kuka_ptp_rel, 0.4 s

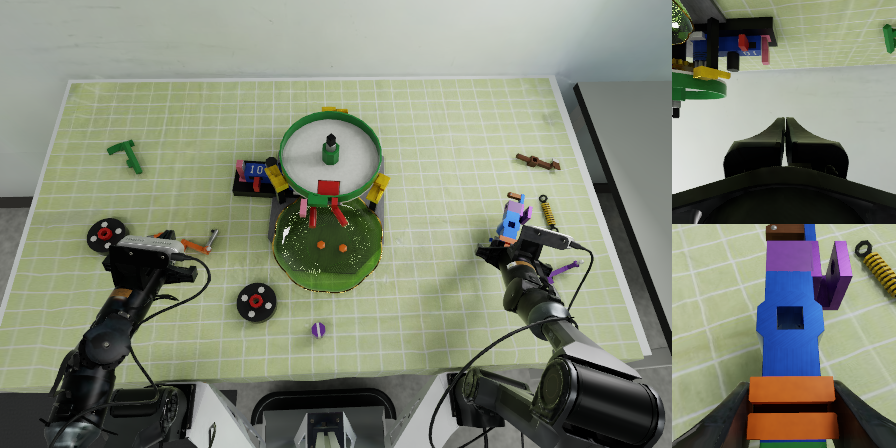R joints -20 79 -18 7 -14 -7, 289 -402 79, 68 -27 -68, -35 -94 2, 40. L joints 1 42 -22 -52 12 54, 266 260 218, 89 -15 -42, 17 99 0, 0. Camera -3 1 868, 41 -4 -91, -4 -100 3

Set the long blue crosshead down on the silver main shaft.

R: PTP_REL {A1 5.13, A2 2.12, A3 -8.28, A4 3.26, A5 4.57, A6 -4.38}
R: GRIP(0.0)
